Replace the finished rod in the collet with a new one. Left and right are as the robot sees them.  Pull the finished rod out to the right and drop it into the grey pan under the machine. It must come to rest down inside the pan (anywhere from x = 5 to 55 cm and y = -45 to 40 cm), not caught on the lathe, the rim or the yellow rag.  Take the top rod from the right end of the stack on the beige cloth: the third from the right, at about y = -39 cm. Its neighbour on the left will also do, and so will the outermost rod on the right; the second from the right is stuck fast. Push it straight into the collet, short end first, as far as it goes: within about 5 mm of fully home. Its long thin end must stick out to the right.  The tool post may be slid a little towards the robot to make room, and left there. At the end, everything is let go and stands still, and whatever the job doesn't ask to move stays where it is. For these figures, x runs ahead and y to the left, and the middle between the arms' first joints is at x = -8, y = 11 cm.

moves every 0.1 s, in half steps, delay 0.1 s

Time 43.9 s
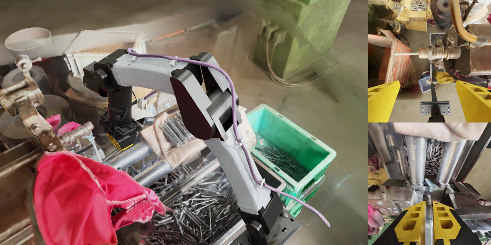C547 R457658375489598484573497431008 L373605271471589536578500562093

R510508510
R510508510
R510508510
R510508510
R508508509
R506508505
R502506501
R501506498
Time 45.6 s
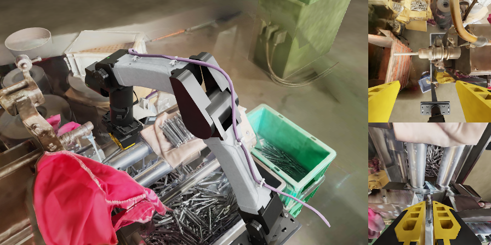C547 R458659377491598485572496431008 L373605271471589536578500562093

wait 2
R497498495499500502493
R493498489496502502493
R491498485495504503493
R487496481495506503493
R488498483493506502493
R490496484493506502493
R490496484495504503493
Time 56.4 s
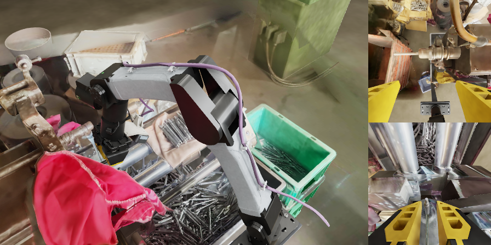C547 R452660365478595478563496422023 L373605271471589536578500562093

R499494527487500536500
R493488528489500535500
R490486528491500536500
R485480521497500529500
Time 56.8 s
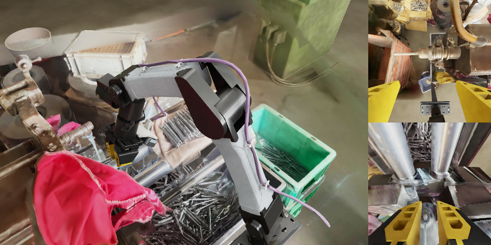C547 R455663367469590468563494423023 L373605271471589536578500562093

R482478519502500523500
R478480511503502515500
R479488506500502510500
R482490506499504507500
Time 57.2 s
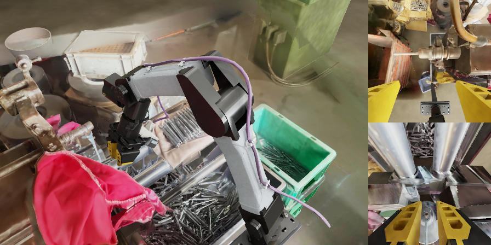C547 R455663367464586465564495423023 L373605271471589536578500562093

R485490509501504506500
R486490511502504507500
R487492513503504505500
R487492513503504505500
R487492513503504505500
R487492513503504505500
R487492513503504505500
R487492513502504504500
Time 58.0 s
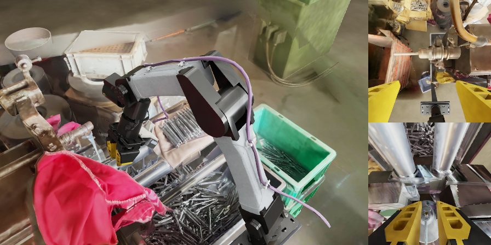C547 R455663367463586464564495423023 L373605271471589536578500562093

R488492511502504504500
R490492510
R490492510
R491492511
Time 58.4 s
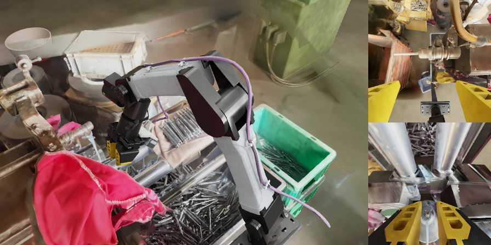C547 R454663367463586465563496423023 L373605271471589536578500562093

R490492510
R491492508
R491492508
R490492510
R491492508
R491492508
R491492511
R491492508502502504484
R491492508502502504484
R491492508502502504493
R495492506
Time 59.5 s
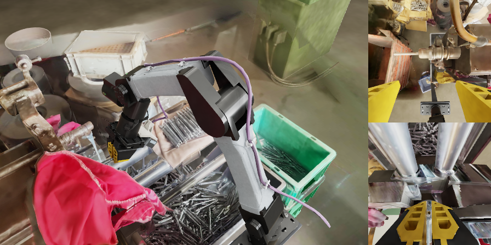C547 R454663368462586465563497423005 L373605271471589536578500562093

R495492506
R493492505
R481498492500500500500
R467502481
R461500479
R458502479
